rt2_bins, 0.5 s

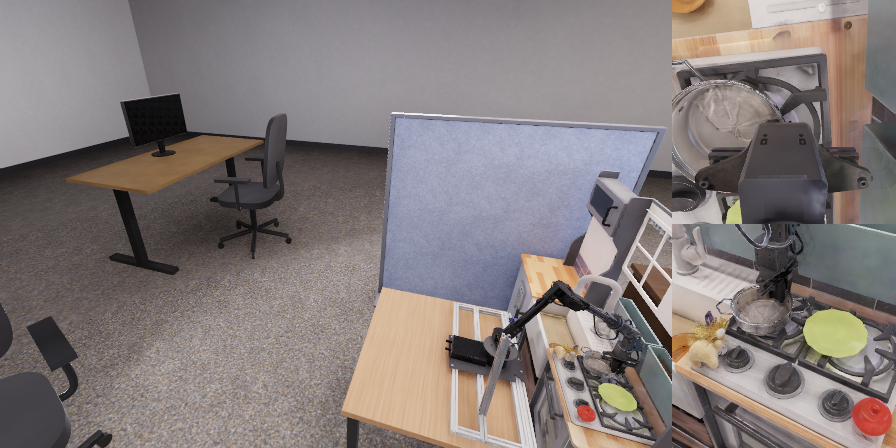R 371 74 42, 3 1 -100, 100 -9 2, 9. Camera -249 -997 997, -31 84 -46, 94 34 0

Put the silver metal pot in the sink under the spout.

0 127 132 155 128 129 130 255
